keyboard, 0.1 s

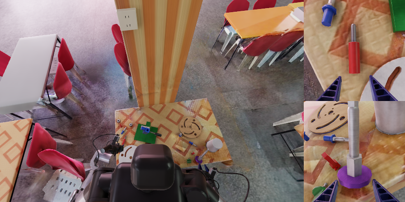R 390 1235 80, 6 51 86, 92 31 -24, 49. L -299 1258 246, 22 84 50, 95 -7 -30, 41. Camera 1314, -2 88 48, 100 2 0

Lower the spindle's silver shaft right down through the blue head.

R> a1 f4 w4 i2 l1 x1 L> f2 w1 i2 l1
